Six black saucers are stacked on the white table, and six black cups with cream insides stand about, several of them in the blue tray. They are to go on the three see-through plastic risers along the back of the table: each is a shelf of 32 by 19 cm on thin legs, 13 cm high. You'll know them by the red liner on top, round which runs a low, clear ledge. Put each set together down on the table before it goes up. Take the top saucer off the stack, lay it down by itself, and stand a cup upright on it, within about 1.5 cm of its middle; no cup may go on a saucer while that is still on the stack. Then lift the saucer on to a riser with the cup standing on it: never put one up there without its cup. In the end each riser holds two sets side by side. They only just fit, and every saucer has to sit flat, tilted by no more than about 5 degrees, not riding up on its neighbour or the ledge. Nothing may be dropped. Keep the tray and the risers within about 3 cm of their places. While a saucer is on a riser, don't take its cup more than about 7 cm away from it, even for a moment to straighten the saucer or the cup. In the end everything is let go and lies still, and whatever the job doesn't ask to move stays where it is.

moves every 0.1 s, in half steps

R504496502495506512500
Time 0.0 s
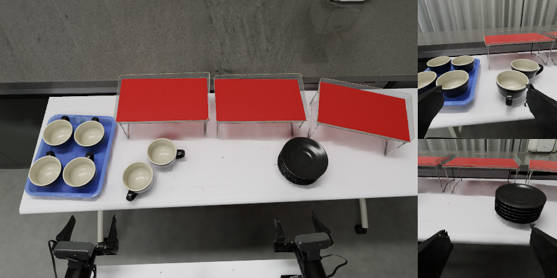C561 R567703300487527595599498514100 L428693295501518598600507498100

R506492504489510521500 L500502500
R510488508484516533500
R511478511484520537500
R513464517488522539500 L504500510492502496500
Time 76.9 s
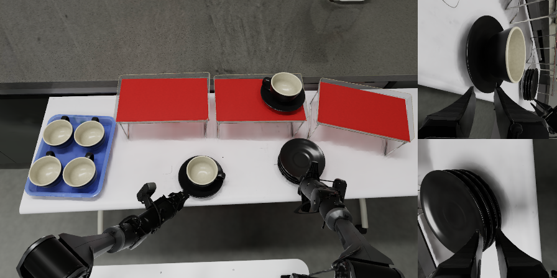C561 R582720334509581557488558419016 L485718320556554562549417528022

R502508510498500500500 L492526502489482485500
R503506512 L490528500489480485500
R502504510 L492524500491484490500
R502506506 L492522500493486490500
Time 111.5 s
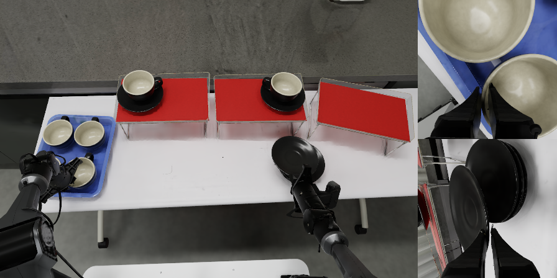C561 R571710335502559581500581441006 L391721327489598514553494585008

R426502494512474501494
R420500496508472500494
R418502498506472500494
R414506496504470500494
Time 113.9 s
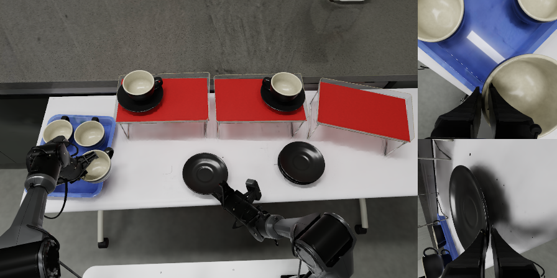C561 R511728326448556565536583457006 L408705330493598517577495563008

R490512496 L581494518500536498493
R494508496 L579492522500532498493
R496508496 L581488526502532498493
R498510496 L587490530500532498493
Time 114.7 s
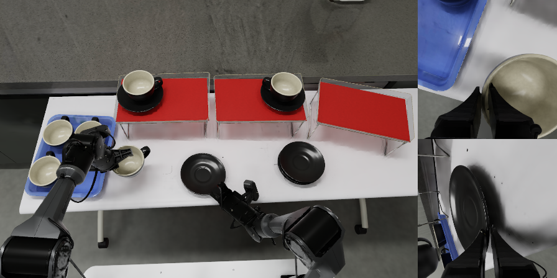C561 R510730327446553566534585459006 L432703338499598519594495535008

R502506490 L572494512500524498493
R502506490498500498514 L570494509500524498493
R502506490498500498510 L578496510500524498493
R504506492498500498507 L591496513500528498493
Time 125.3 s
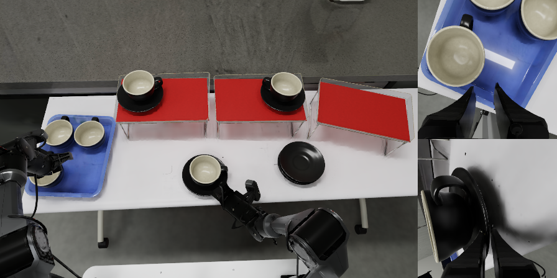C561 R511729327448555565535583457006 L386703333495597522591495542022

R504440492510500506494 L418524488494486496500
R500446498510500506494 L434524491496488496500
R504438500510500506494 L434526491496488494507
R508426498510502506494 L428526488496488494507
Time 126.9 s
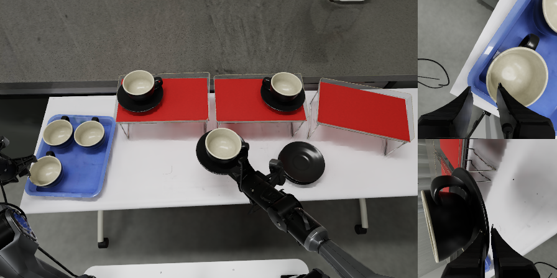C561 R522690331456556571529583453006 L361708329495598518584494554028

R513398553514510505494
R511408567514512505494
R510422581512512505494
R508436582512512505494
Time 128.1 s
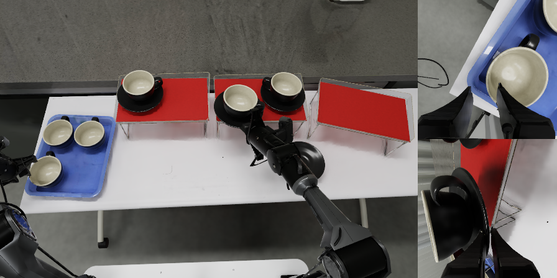C561 R531684365473558577519582445006 L361708329495598518584494554028

R516452581520508503494
R509452569522506505494
R501448558524504505494
R498444550524502505494
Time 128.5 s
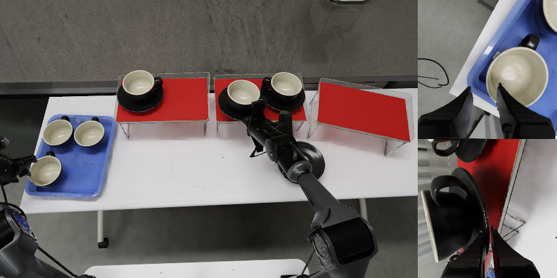C561 R534689374477559577516581443006 L361708329495598518584494554028

R496440544524500503494
R494436538526500503494
R492432532526498503494
R493430530526498505494
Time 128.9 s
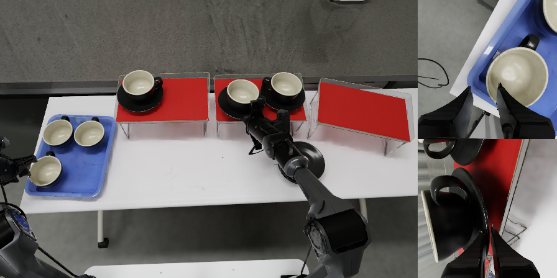C561 R534692377478559577517580443006 L361708329495598518584494554028

R491430530526498505494
R491430530526498505494
R493426528526498505494
R493422524526498505494
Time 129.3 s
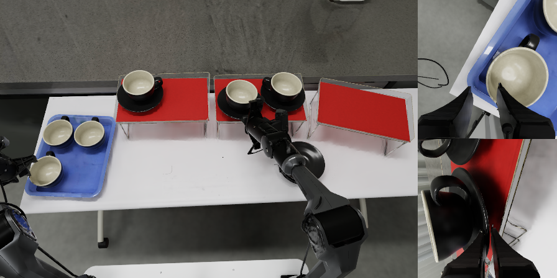C561 R533695379477559577517580443006 L361708329495598518584494554028

R493418522526500505494
R493414520526500505494
R493414520526500505494
R491414518526498505494
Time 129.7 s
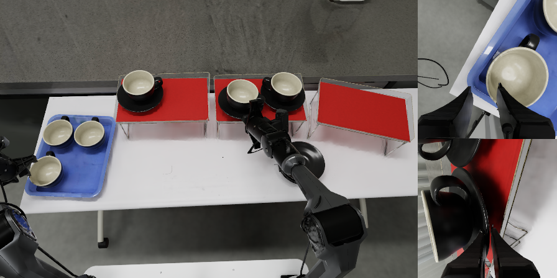C561 R534694380478559578516581443006 L361708329495598518584494554028

R491416516526496505494
R491424514522496505494
R494442508516498503494
R498466502510500502494
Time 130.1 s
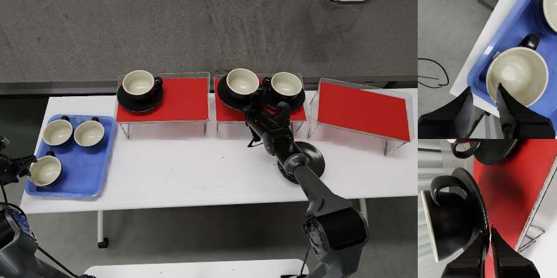C561 R533685382476550583515586452006 L361708329495598518584494554028

R500490500
R498504498
R498510498
R500510498
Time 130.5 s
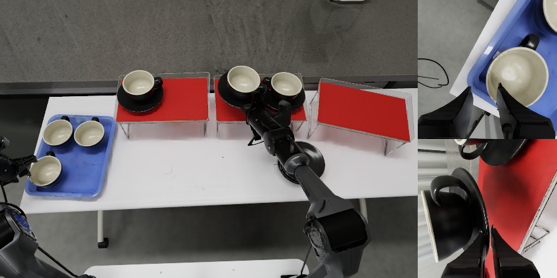C561 R533684382476549584514587453006 L361708329495598518584494554028

R500508498
R500508498
R500506500
R500504500
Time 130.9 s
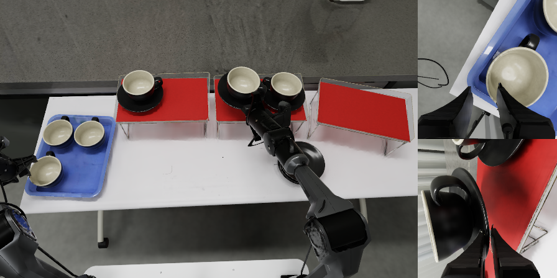C561 R533684382476549584515587453006 L361708329495598518584494554028

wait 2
R500518496498500500494
R500534492496500500494
R498546490
R499550488496498500494
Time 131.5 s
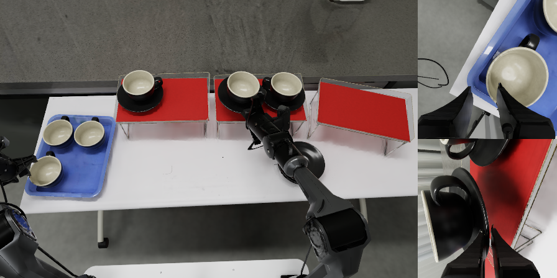C561 R533689381476551583515586451006 L361708329495598518584494554028

R496546494
R496540498
R496532500
R498528500498500500494
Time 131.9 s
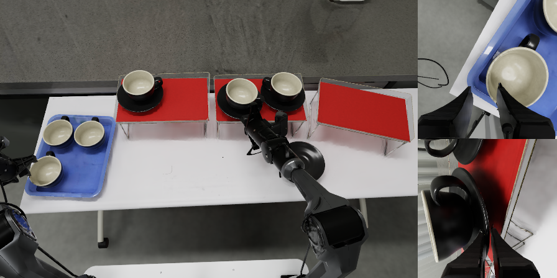C561 R533695380476552582516586451006 L361708329495598518584494554028

R498526500
R498524500
R498518498
R498512498
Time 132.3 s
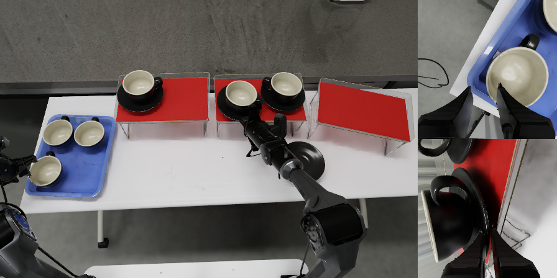C561 R533698380476552582516586451006 L361708329495598518584494554028

R498510498496500500514
R498510498496500500512
R498514498494500500508
R500528492490500500500
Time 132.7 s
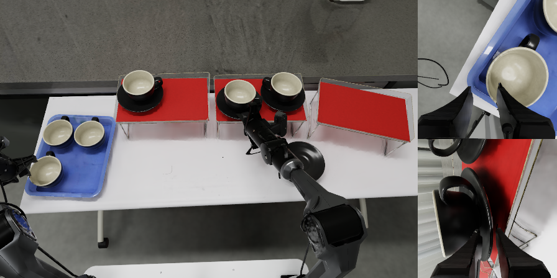C561 R533695381476548584515588454018 L361708329495598518584494554028

R500530492488500497500
R500528492488500497500
R505518482488500497500
R507502472488500497500
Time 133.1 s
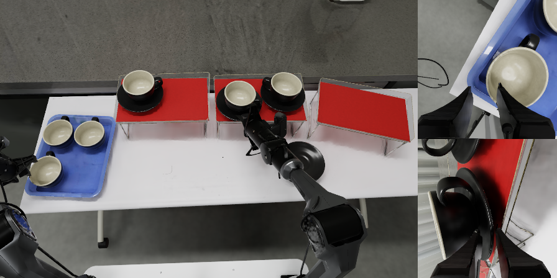C561 R533696380476551583515586452018 L361708329495598518584494554028

R512492465490500498500
R514490457488500495500
R519494437488500495500
R526504419486500495500
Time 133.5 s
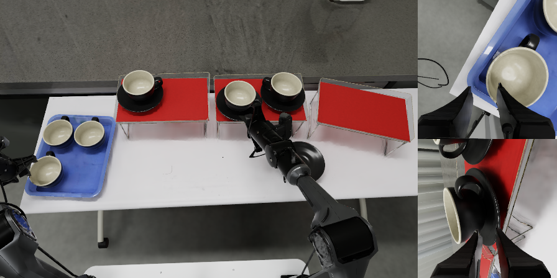C561 R534689375476551583515586452018 L361708329495598518584494554028

R521524433484500495500
R527538431482502493500
R536544426480504493500
R546548414478504493500
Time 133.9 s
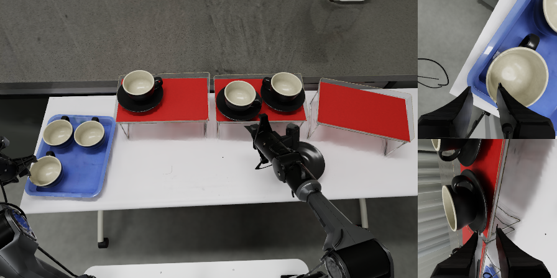C561 R538687364476553582515585450018 L361708329495598518584494554028

R535546438480502493500
R549554448480508493500
R564564451478514495500
R579572446476518495500
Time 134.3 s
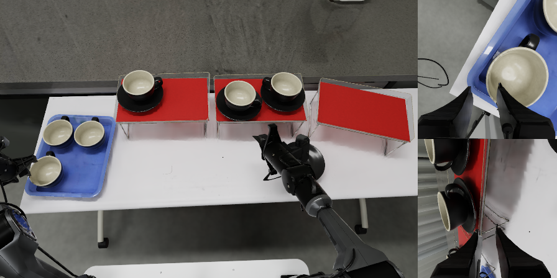C561 R545689355480555581514583446018 L361708329495598518584494554028

R560566459478514495500
R560566459478514495500
R568570457478516495500
R581576450476520495500
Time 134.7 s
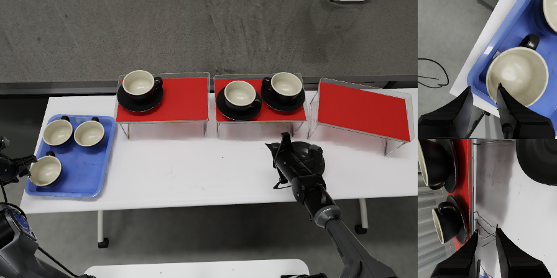C561 R553691350486557581511582444018 L361708329495598518584494554028

R560570461478516497500
R556570457478516497500
R561574449476518499500
R573578442476522499500
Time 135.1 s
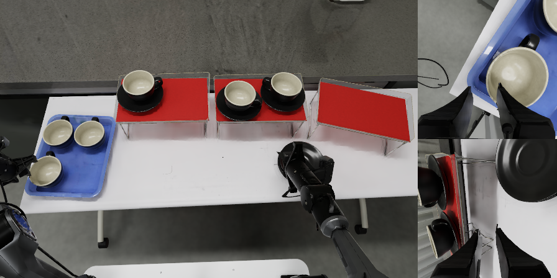C561 R564696344495561579505580440018 L361708329495598518584494554028

R554570453478516499500
R551572448476516499500
R553574443476518501500
R559580433474522501500
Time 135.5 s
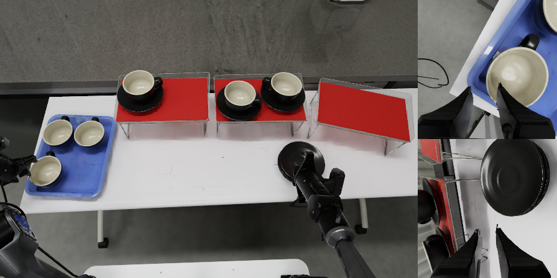C561 R573699338503563578499578437018 L361708329495598518584494554028

R545574444476516501500
R536580456474514503500
R532584464472512503500
R530586465470512503500
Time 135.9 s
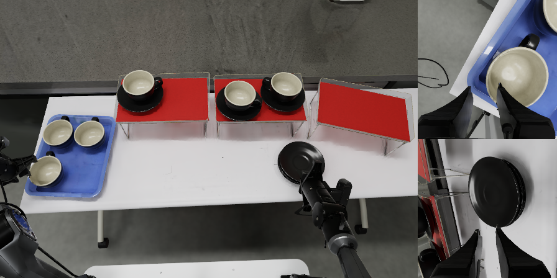C561 R579704333508566575494575434018 L361708329495598518584494554028

R526586467470512503500
R522580469472510505500
R515578475474506503500
R509574480474504503500
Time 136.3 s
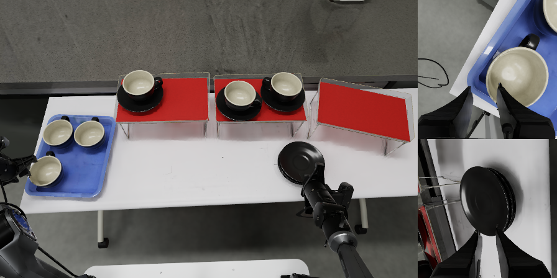C561 R581708332511569572491573432018 L361708329495598518584494554028

R505574484474502503500
R505572484474502505500
R505568486474502503500
R505564486476502503500
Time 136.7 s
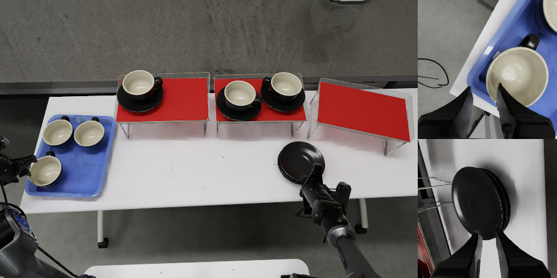C561 R582711332511572569491570429018 L361708329495598518584494554028

R505556486480502503500
R503550484482502503500
R503546482482502503500
R503546480480502503500
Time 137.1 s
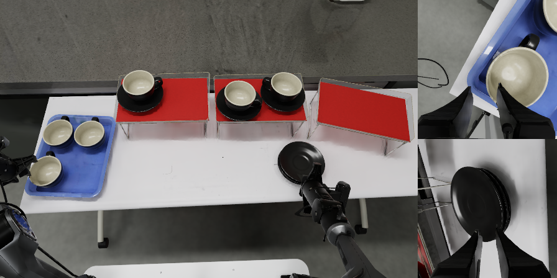C561 R582712333511572569491569429018 L361708329495598518584494554028

R503548480480502503500
R503548480480502503500
R503540480484502503500
R501528482488502501500
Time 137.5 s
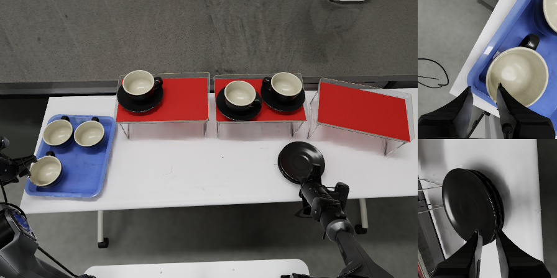C561 R582716333511575565490566426018 L361708329495598518584494554028

R499520486490500502500
R498514490494500502500
R498508492
R498504496
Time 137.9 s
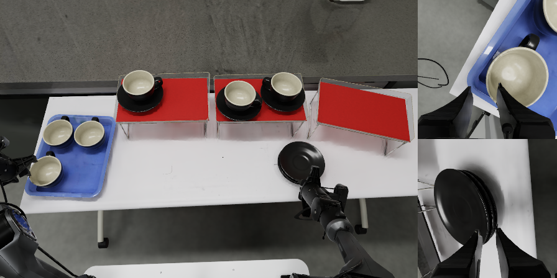C561 R582718331510578562489563423018 L361708329495598518584494554028

hold
hold
hold
hold
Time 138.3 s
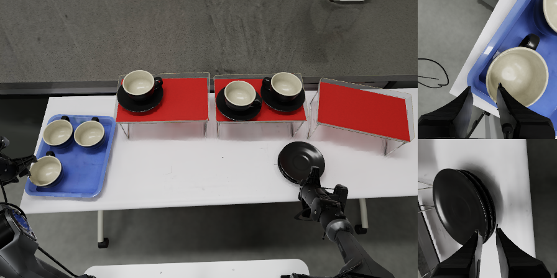C561 R582718331510578562489563423018 L361708329495598518584494554028

R500498502 L500514506
L500530510
L499540512
L499544514
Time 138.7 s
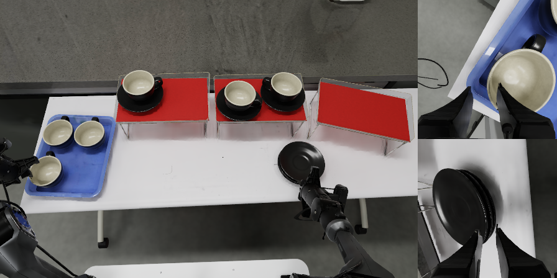C561 R582718331510578562489563423018 L360713330495598518584494554028

R504506508498502500500 L501540514
R505512514494502500500 L501536514
R505510514 L503524512
R505508518 L504520510
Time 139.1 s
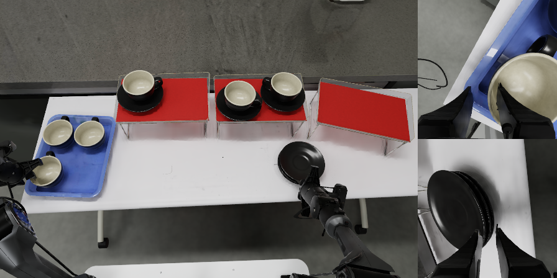C561 R583721331510580560488560421018 L360718331495598518584494554028

R503508518496500500500 L506518510
R503508518 L506516508
R503504520498498500500 L506510508
R503506516 L506504506
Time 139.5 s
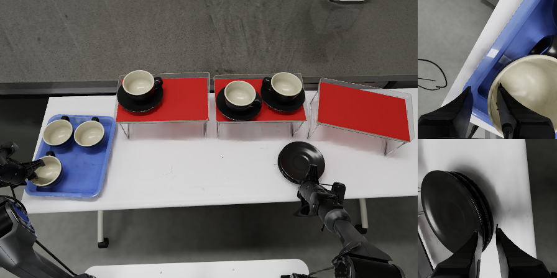C561 R583723333510581557488558419018 L359721331495598518584494554028

R503502514 L506500506
R503502514500500500500 L506500506502502500471
R503504518498500500500 L506500506502502500471
R503502514 L506500504502502500486
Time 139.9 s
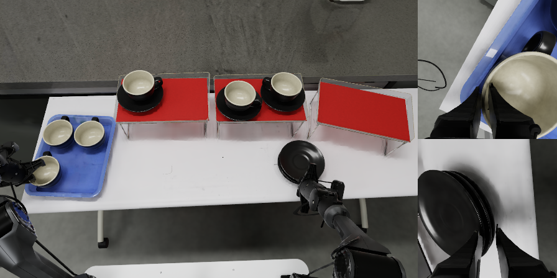C561 R583724335509582556488557419018 L360721332495598518584494554008

R502500510 L504500502500502502493
R502498504 L504500502500502500493
R502496504 L504500502500500500493
R502496504
R502496504
